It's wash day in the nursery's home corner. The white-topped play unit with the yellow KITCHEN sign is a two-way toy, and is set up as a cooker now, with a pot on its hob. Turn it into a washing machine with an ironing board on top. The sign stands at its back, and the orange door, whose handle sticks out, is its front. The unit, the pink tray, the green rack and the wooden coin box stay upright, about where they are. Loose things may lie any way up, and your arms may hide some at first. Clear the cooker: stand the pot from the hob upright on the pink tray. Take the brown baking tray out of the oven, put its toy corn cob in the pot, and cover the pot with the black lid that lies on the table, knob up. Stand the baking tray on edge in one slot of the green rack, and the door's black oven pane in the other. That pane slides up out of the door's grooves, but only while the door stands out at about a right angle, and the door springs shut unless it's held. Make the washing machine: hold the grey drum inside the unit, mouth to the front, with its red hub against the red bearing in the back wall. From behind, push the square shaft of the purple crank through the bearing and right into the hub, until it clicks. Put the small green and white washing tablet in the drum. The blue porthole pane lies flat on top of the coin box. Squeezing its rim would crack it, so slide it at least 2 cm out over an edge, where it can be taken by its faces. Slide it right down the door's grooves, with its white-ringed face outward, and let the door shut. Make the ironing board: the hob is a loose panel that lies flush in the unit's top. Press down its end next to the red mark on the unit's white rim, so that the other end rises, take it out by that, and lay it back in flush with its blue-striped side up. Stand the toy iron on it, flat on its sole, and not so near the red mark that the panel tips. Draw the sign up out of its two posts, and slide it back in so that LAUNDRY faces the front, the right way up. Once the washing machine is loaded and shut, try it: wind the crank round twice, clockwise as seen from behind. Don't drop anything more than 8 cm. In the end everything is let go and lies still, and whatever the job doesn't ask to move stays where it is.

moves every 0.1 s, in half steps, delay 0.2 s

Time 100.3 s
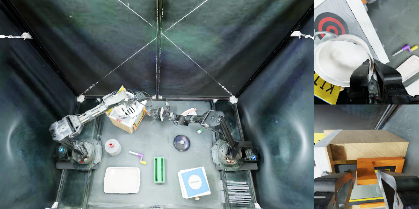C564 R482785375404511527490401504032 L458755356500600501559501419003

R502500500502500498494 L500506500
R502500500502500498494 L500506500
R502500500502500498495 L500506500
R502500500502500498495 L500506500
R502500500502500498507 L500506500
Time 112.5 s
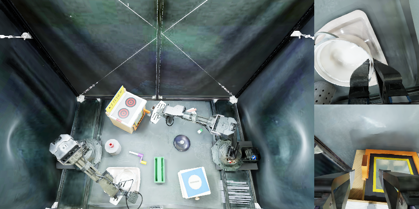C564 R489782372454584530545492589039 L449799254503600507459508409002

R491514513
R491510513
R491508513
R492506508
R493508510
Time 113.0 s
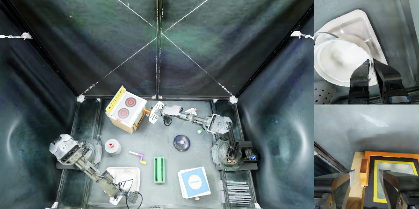C564 R487786374454584530545492589039 L449799254503600507459508409002

R490508509
R492506508
R496498506
R498494506
R498494506
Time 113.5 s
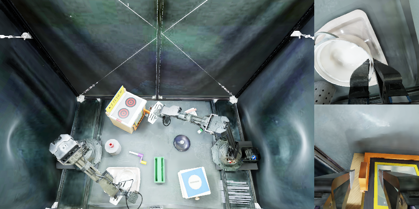C564 R485789375454584530545492589039 L449799254503600507459508409002

R498492506
R500494506
R500494506
R500496504
R500496504
R500496504
R500496504
R500494504
R500496504
R500494504
R500496502
hold
R500498500500500500495
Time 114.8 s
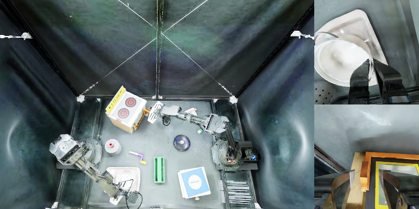C564 R485788375454583531545492589039 L449799255503600507459508409002

R500498500500500500495
R500498500500500500490
R500498500502500500490
R500498500500500500490
R500498500500500500490
R498498498500500500490
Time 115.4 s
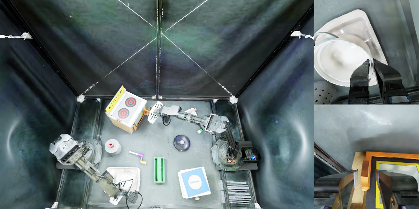C564 R485788376454583531545491589025 L449799255503600507459508409002

R500498498500500500490
R500498500500500500491
R500500498500500500493
R498500496
R498500496
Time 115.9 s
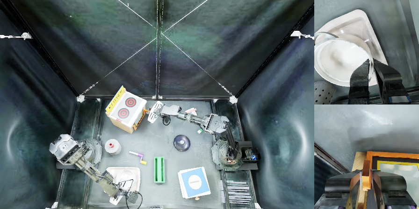C564 R485788376454583531545492589011 L449799255503600507459508409002

R498500496
R498500496500498500505
R498500496
R498500496
hold
hold
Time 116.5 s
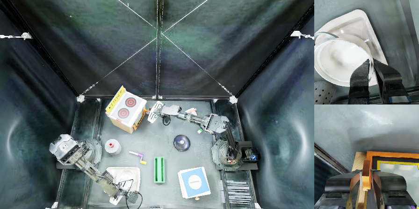C564 R485788376454583531546492589011 L449800255503600507459508409002

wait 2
R507500490498508502500 L502500500500500500514
R517500481496516502500 L500500500500500500510
R527498473492526504500 L500500500500500500518
R532500466490530505500 L502498498500500500511
R532500460492534506500 L502498498500500500518
R534500454494536504500 L500498500500500500513
R534500452496538504500 L502480500500502500507
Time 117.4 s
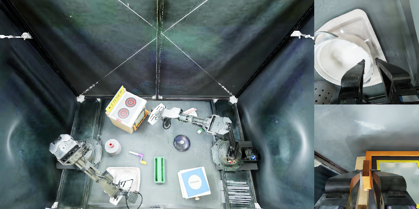C564 R490788372458583536562498579011 L449800255503600507459508409027

R531500448498540502500 L502460498
R529500446498540500500 L498428506498502496500
R527500443500538500500 L497402510496504492500
R523500441500538500500 L488392541491508488500
R519500441500538500500 L482390569487510485500
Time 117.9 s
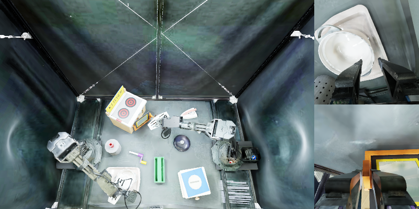C564 R496788362469583546583500556011 L447791257503600507458508410033

R515500439500540500500 L481400595487506483500
R511500439500540498500 L482406607487502481500
R507500444500540498500 L488414613491498480500
R503502444500538498500 L494420614495494480500
R499500446500538502500 L506428620499490484496
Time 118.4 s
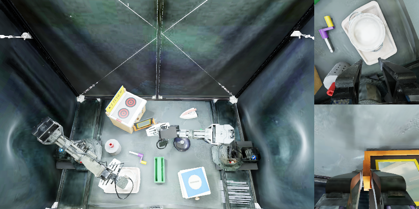C564 R500788350484584552596501528010 L443768275517598497453505412033

R497500446500540506500 L514434621503486488500
R493500446500540508500 L531444625506484496495
R489500446501540510500 L543446626508484502500
R485500449501540510500 L559462625509488512500
R483500449501540512500 L571474622507494520500
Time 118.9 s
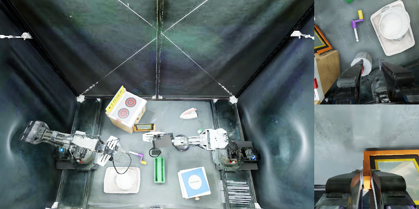C564 R499788339497584555600504498011 L446755302525597501461511409028

R481500449503540512500 L586492616503502524500
R479500451503540512500 L594504611499508524500
R478500457503536512500 L601520601497516524500
R478500461503532510500 L607530595495520522500
R478500465505530510500 L594542569495518516500
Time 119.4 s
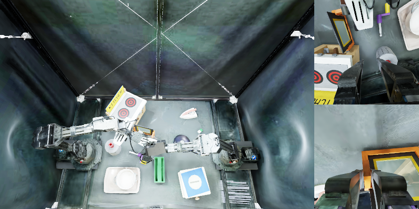C564 R495788329508583555595511470012 L463754327508600504455507411028

R478500467505530510500 L577548548495514510500
R476498469505530510505 L547550526496508504500
R476500471505530510500 L525548513
R485500479502520506500 L512528507
R493500488502510504500 L502514506
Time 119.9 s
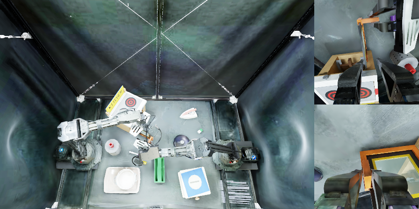C564 R491788322515582555586517451013 L477764336500600501446501416028

R498500494502504504500 L500506506
R498500494 L500504506
R498500494 L500504506
R500500496 L500502506
R500500496 L500502504
R500500496 L500502504
R500502496 L500502506
R500502496 L500502506
R500502496 L500502506
R500500496 L500502506
R500500496 L502502506
L500502504
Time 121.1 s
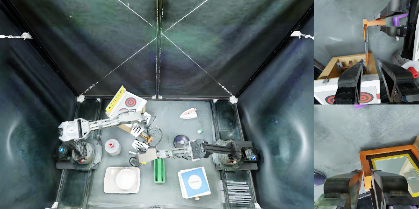C564 R490788321516582555584518449013 L477766336500600501446501416028

hold
hold
hold
hold
hold
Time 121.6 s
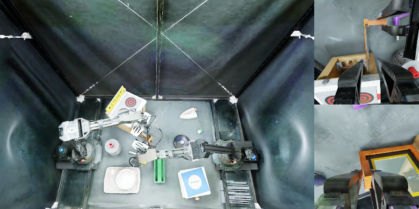C564 R489788321516582555584518449013 L477766336500600501446500416028

L502516502
L502532504
L502532502
L500528502
L498528500
L498526498
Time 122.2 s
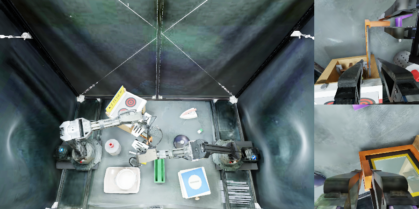C564 R489788321515582555584519449013 L478770337500600501446501416028

L498522498
L498516500
L498516500
L496518498
L496520498
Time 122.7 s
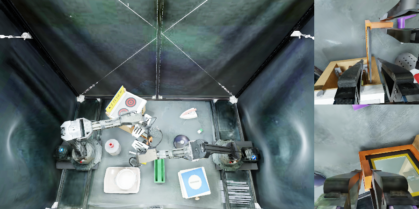C564 R489788321515582555584519449013 L478775337500600501446501416028

L496514500
L498506500
hold
hold
hold
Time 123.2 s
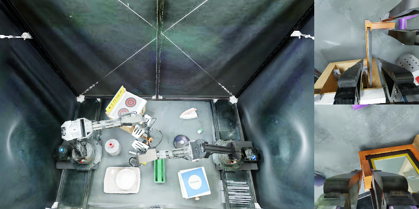C564 R489788321515582555584519449013 L478777337500600501446501416028

L498502500500502502473
L498504500500502502473
L498502498500500500486
hold
hold
hold
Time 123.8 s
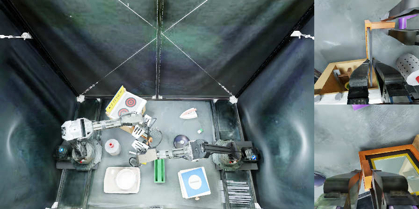C564 R489788321515582555584519449013 L477777337500600501446501416004

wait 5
L500486500
L502472500
L504452500
L506438502
L506424500
L506414500
L506408500
L506406500
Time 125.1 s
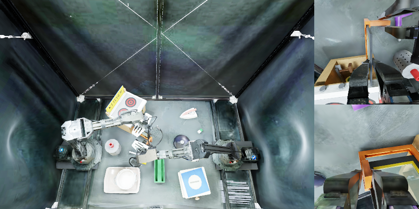C564 R489788321515582555584519449013 L477768337497600500446499416004

L504404498
L502404498502500494498
L502430498502500494498
L502458498
L502474498502500494498
